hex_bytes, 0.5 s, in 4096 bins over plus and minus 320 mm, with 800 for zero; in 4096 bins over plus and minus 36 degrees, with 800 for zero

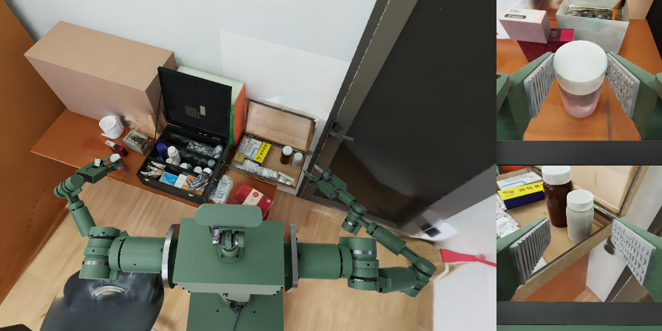R 336 1285 685, -42 47 78, 88 0 47, 59. L -671 1302 746, 23 57 78, 96 0 -29, 47. Camera 1395, 1 88 48, 100 -2 0

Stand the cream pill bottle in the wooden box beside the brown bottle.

8008008008008008004B29A67FE6D77FF8037F8A05
